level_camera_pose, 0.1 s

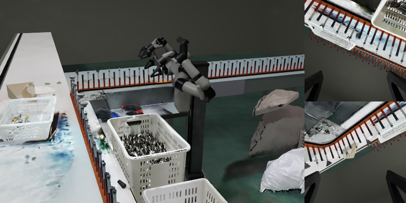R -95 475 2351, -77 62 -12, -16 -37 -91, 89. L -22 474 1859, -77 62 -12, 44 38 -81, 90. Base. Camera 1039, 0 34 94, 100 0 0
R476619838423562488484463409089 L494618715423562488544538419090 B500500500

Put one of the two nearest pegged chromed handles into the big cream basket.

B509495497
